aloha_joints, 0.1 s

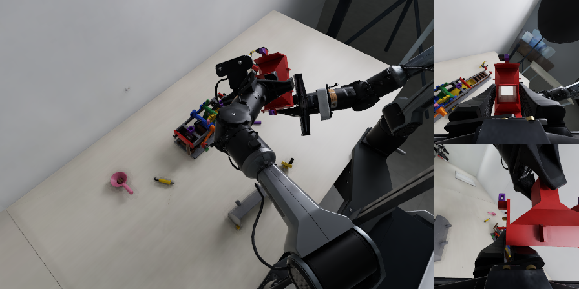R joints 43 81 -25 -6 -42 -28, 276 -30 243, 69 72 -12, 66 -54 53, 7. L joints -21 89 -70 -77 51 58, 315 -6 343, 26 -91 -32, -75 -40 53, 46. Camera 103 413 797, 34 -40 -85, -76 -65 0
[-0.364, 1.558, -1.219, -1.349, 0.886, 1.011, 0.47, 0.749, 1.411, -0.440, -0.101, -0.741, -0.488, 0.07]

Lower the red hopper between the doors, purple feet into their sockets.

[-0.315, 1.521, -1.200, -1.329, 0.936, 1.004, 0.47, 0.749, 1.411, -0.440, -0.101, -0.741, -0.488, 0.00]
